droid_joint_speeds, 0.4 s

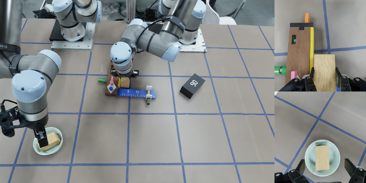R joints 87 -62 90 -130 -107 56, 696 -349 131, 16 -28 -95, -86 -51 0, 87. L joints -119 -115 -100 -73 83 157, 370 -24 65, -33 2 -95, 7 100 0, 45. Camera 891 -2 803, -51 5 -86, 1 100 5

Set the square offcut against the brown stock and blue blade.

[0.00, 0.00, 0.00, 0.00, 0.00, 0.00, 0.00, 0.00, -0.02, 0.00, 0.02, 0.00, 0.00, 0.95]
